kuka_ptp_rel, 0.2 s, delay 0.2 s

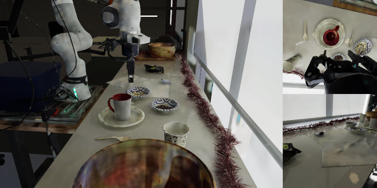R joints -25 -14 -9 -144 -3 130 -42, 367 -247 190, 1 1 -100, -18 98 1, 87. Camera 509 -1140 477, -10 92 -37, 99 10 0

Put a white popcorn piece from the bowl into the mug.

PTP_REL {A1 -0.04, A2 -0.15, A3 0.05, A4 -0.05, A5 0.04, A6 -0.05, A7 0.00}
GRIP(87.9)
